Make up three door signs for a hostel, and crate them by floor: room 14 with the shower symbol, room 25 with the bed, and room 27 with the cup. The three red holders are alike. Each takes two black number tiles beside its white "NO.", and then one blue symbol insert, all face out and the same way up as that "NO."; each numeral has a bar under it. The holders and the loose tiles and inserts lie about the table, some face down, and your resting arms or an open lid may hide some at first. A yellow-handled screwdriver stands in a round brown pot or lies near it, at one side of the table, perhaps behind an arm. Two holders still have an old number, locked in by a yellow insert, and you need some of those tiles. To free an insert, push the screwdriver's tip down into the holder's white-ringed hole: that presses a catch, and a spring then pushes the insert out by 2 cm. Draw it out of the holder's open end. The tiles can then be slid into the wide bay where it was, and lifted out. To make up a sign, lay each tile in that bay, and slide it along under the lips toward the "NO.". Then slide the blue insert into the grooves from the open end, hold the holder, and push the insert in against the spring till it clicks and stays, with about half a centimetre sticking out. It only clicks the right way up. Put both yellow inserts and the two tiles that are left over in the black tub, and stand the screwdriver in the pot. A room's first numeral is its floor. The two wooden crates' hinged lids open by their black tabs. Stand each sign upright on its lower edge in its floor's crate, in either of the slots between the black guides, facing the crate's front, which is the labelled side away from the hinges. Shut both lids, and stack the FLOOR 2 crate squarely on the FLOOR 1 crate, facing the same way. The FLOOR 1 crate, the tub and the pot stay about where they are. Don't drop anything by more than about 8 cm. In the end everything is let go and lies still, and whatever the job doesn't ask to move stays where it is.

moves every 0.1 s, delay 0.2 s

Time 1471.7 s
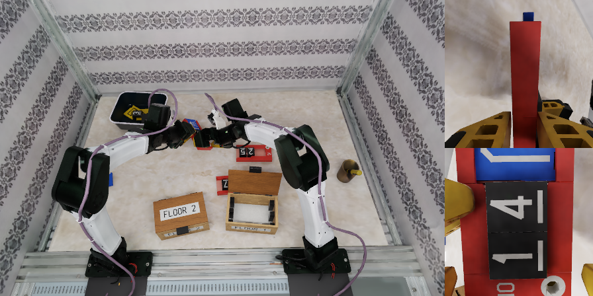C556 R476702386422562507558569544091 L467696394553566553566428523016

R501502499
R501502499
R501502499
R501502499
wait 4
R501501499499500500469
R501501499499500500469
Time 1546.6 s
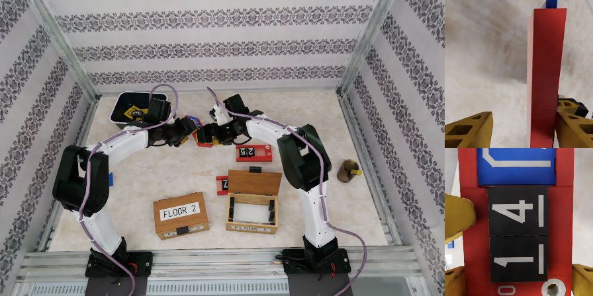C556 R477699387421561507559571539070 L467694394552570548569432525044

L502495504
hold
L500502499
hold
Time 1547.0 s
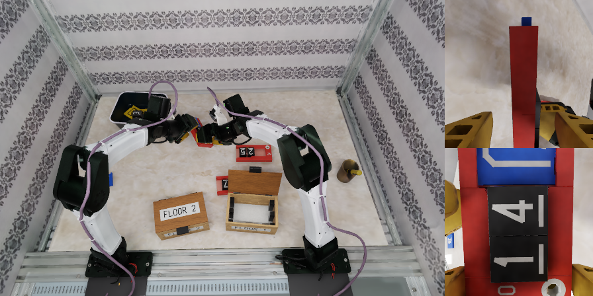C556 R477699387421561507559571539070 L468691396553569549567430525044

hold
hold
L500500499500500500464
L500500499500500500464
L500500499500500500481
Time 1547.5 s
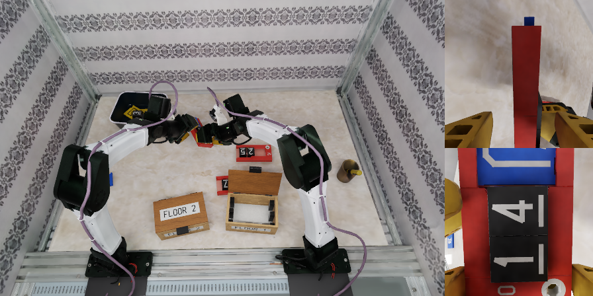C556 R477699387421561507559571539070 L468692396553569549567430525035

L500500499500500500493
L500501499500500500493
L499500499500500500493
hold
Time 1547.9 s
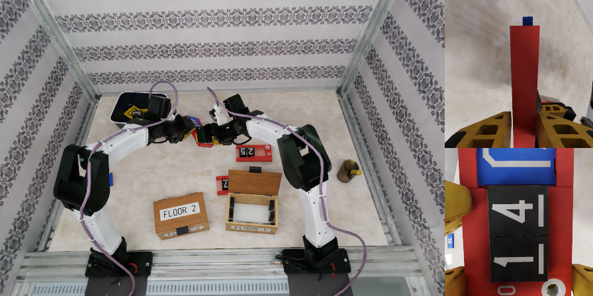C556 R477699387421561507559571539070 L468692396553569549567430525016

hold
R499500500500500500522
R499500499500500500522
R500500499500500500515
R501503498
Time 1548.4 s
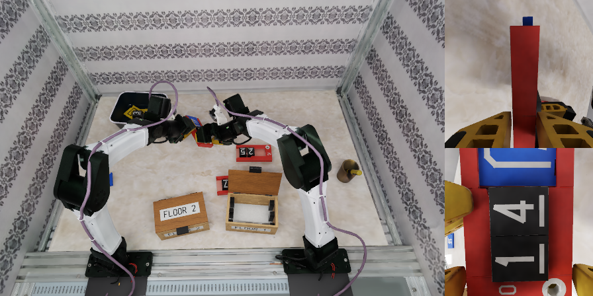C556 R477698387421561507558571540090 L468692396552569550568431525016

R501503498
R501503498
R510500495498499499500
R518497492497498498500
R527490490496499498500
R533485490495500498500
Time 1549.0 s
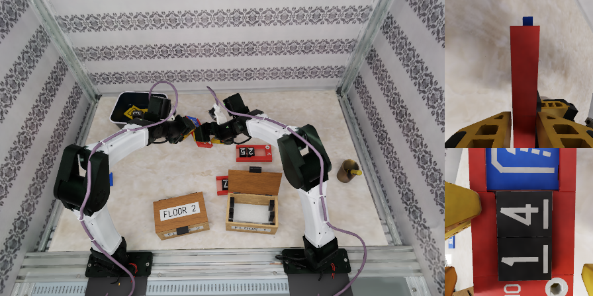C556 R477698387421561506558571541091 L468692396552569549568431525016

R533482490496501498500
R526488488495500498500
R521495487494501498500
R518500488493502498500
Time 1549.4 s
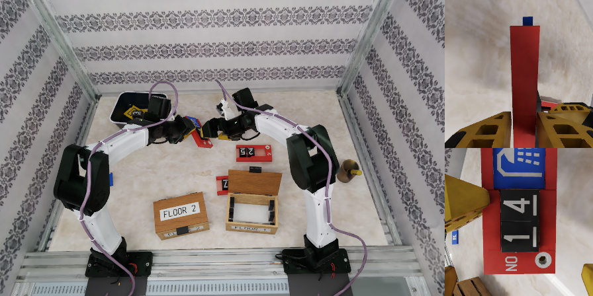C556 R485691388421560508558571541091 L468692396552569549568431525016

R516502490494502498500
R510503491495502498500
R504505491495501498500
R499508490495500498500
